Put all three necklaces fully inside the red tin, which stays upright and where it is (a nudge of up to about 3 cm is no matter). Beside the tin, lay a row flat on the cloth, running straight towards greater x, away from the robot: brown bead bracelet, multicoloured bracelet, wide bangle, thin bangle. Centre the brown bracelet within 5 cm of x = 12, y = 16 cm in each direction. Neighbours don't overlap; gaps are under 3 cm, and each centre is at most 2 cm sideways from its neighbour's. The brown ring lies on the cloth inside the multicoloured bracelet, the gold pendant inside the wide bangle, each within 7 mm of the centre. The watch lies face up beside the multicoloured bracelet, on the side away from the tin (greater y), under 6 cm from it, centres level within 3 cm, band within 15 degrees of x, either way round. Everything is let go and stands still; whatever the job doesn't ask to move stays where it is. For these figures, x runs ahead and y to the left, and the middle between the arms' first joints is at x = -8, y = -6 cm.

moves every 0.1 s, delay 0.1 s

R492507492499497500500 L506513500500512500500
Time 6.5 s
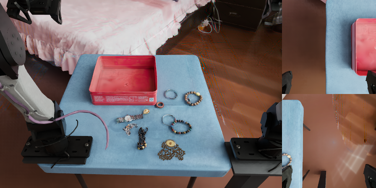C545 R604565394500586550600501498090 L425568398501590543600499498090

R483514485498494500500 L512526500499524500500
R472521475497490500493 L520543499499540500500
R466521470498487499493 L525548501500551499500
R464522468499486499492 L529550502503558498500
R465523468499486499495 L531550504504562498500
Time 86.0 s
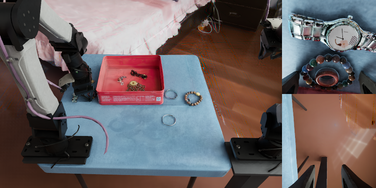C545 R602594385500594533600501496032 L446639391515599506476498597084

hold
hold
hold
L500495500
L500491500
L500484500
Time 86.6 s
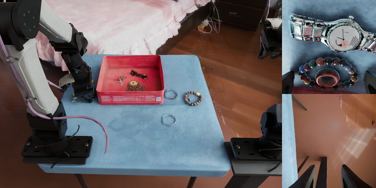C545 R602594385500594533600501496032 L446639391515599505476499597084

L500478501
L501462504
L502450504
L509445502501516500500
L516446497499532501500
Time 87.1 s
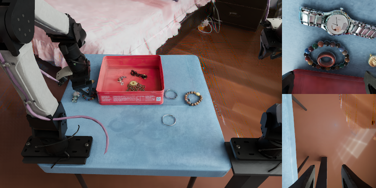C545 R602594385500594533600501496032 L448624393515599507482496598084

L527458492497547501500
L533468488496555501500
L538481487496559502496
L541489488496561502500
L542493491497562501495
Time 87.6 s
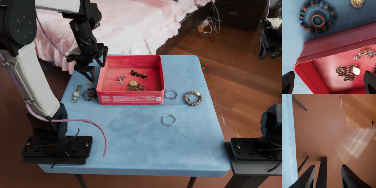C545 R602594385500594533600501496032 L465614392514599494549498587081

L542495494499561500500
L542495497500561500500
L542495497500561500500
L542495499500562500500
L541496500501562500500
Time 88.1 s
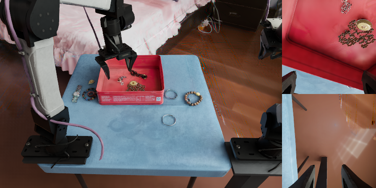C545 R602594385500594533600501496032 L485614391507599485596498528079

L539497500501562500500
L539496500501562501500
L539496500500562501500
L540496500500563501500
L539497500500563502500
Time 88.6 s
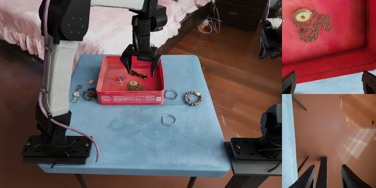C545 R602594385500594533600501496032 L505614390496599485588497453079

L538497500500563502500
L538499500500563502500
L538502500500563502500
L535510501500564502500
L533518501500564503500
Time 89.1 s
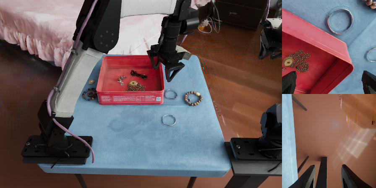C545 R602594385500594533600501496032 L523616389487599494531498405079

L524532501500546503500
L518542503500529502500
L510538505500515500500
L507532506501508499500
L506518506502504498500
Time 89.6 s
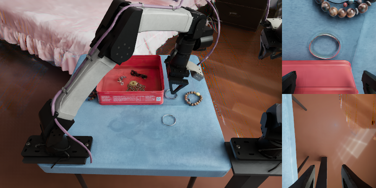C545 R602594385500594533600501496032 L528628388482598497500497400079

L506509506502502498500
L505505505502502498500
L503504504
L503504503
L502504503
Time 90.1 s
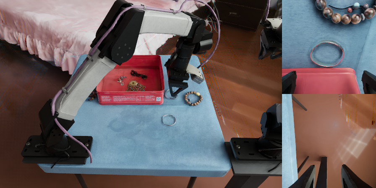C545 R602594385500594533600501496032 L529630389484599498499498400079

L501503502
L501503502
L500502501
L500502500
hold
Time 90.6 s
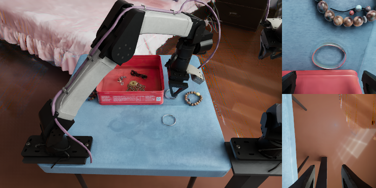C545 R602594385500594533600501496032 L529631389484599499498499400079

hold
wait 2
L500507501
L500515501
L500520501
L499522500
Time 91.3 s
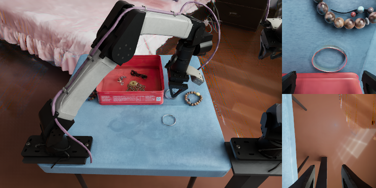C545 R602594385500594533600501496032 L529635389484599499498498400079

L500517501
L501513501
L502509502
L501509502
L500507501
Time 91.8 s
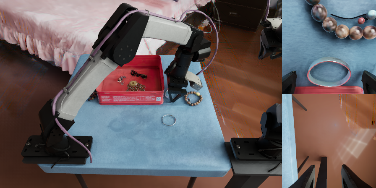C545 R602594385500594533600501496032 L529639389485599499498499400079

L499505500
L499503500
L499503500
L499503500
L498503500
L498503500499499500460
L499503500499499500460
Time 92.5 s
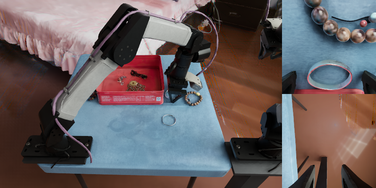C545 R602594385500594533600501496032 L529639389485599499498498400060

L499503501500500500478
L499503501500500500488
L499503501500500500488
L499503501500500500488
L499496500
L500490500
L504483497
L508476494
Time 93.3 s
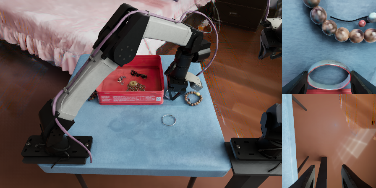C545 R602594385500594533600501496032 L529639389485599499498498400051

L514468490
L519463486
L516464469499490501490
L511468456498481502490
L503477435497469504490
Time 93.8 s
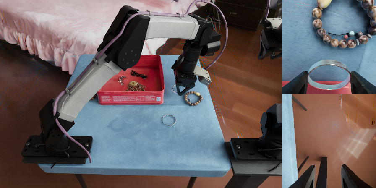C545 R602594385500594533600501496032 L537631382485599499505500400051

L503479421498461502490
L477479428499455500490
L456474443501451496490
L439471472503448492490
L438473495506447489490
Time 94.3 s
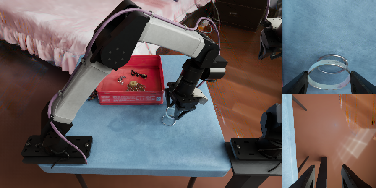C545 R602594385500594533600501496032 L516630358478597488553501415051

L439480505506448489490
L437486505505450491490
L436488504504452493490
L435488503504453494490
L433488503504454494490
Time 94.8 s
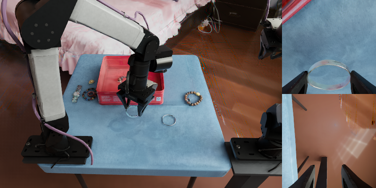C545 R602594385500594533600501496032 L486628359490598483590502457051

L430490502504454495490
L428491501503456496490
L426492501502457497490
L427492509501459499490
L427492515500461499490
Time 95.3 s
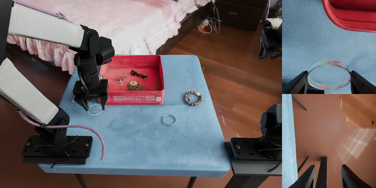C545 R602594385500594533600501496032 L453627362505599486597499523051

L449493538499465500490
L470493558500467500490
L494491580502467500490
L505490592505461500490
L511488591507458500490
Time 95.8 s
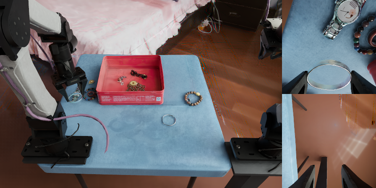C545 R602594385500594533600501496032 L439628387511598486572502569051

L513490586505456500490
L512495566503461499490
L511499549502467499490
L509502526502478499490
L507504514502487499490
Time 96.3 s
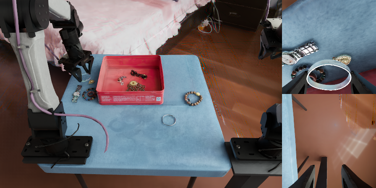C545 R602594385500594533600501496032 L441631408514599493541501591051

L506499508502493499490
L505496505502496499490
L505494502
L505494501
L505494500
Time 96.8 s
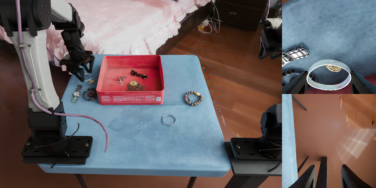C545 R602594385500594533600501496032 L441633410514599496536499593051

L505494499
L504494499
L502494499
L501494499
L501494500
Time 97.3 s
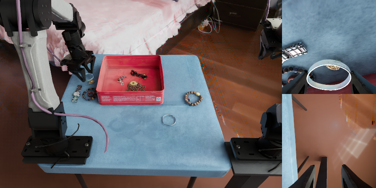C545 R602594385500594533600501496032 L442632410515599495536500593051

L500495501
L500495502
L500495503
L500496503
L500498503
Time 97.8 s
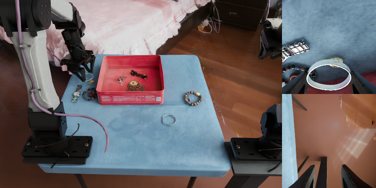C545 R602594385500594533600501496032 L442631410515599495536499593051

L500499503
L500500502
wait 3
L502503501
L505506502
L506510502
L506515502
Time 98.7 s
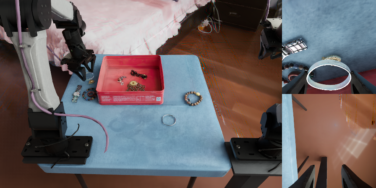C545 R602594385500594533600501496032 L444631411515599497536498593051

L503519501
L502522498
L500526495497499500490
L500527493496499500490
L500522494496499500490
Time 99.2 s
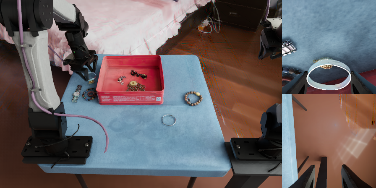C545 R602594385500594533600501496032 L444635412515599499536496593051

L500518494497500500490
L500515494497500500490
L500514493496500500490
L500513492496500500490
L500513492496500500490
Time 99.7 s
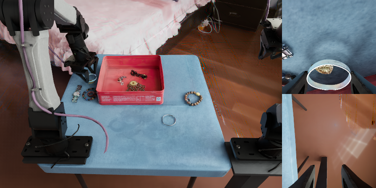C545 R602594385500594533600501496032 L444636413515599499536496593051

L500512493496500500490
L500507495
L500503499
hold
hold
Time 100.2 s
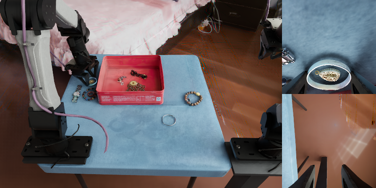C545 R602594385500594533600501496032 L444639411515599496536499593051

hold
L500500500500500500514
L500500500500500500511
L500500500500500500508
hold
hold
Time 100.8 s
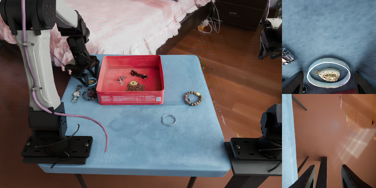C545 R602594385500594533600501496032 L444639411515599495536499593062

hold
L500496499
L500492500
L500485500
L500478500
L497476489502493503500
L494476479504486505500
L490480463505479509493
L486487457504474511493
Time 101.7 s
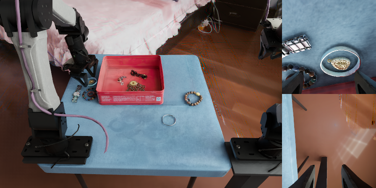C545 R602594385500594533600501496032 L444634400512599496524501597057

L486494465504475511500
L486497475504477510500
L489503490505484508500
L492507499504490506500
L495509505504495504500
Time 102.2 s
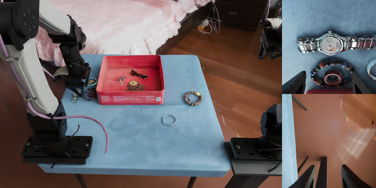C545 R602594385500594533600501496032 L441635390505600499503501600056

L496510507504498503500
L496511505503499503500
L496511504502499502500
L496506504
L497503504
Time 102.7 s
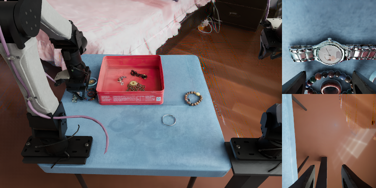C545 R602594385500594533600501496032 L441639391504600501502499600056

L496500503
L496500501
L496500501
L496500500
L497500500
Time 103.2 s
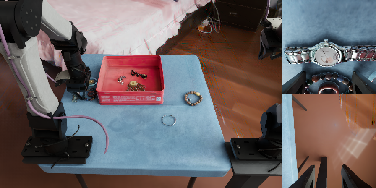C545 R602594385500594533600501496032 L441639392504600502502498600056

L498500500
hold
hold
hold
hold
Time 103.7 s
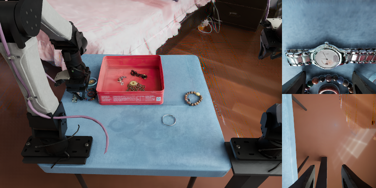C545 R602594385500594533600501496032 L440639391502600502502498600056

hold
L501499500
L502499500
L503499499500500500493
L503499499500500500493
L503499499
L502499499
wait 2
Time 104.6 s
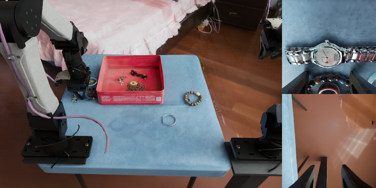C545 R602594385500594533600501496032 L441639391502600502502498600049

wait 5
L501499500
L502499500
L502499500
hold
L499496499
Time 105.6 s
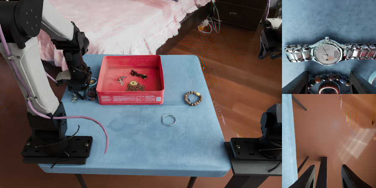C545 R602594385500594533600501496032 L442639391502600502502498600049

L497492500
L497485500
L497480501
L498466502
L499454504
